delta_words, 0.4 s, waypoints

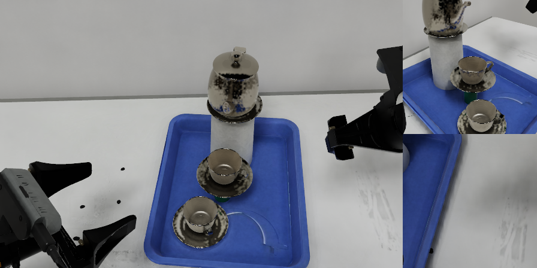R 220 432 392, -11 84 53, 98 1 20, 99. L -134 425 293, 74 26 62, 64 1 -77, 99. Camera 620, -2 73 68, 100 3 0

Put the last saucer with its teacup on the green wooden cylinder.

R left 1 tipaway 0 open 1 L right 2 up 3 near 4 cw 1 open 1
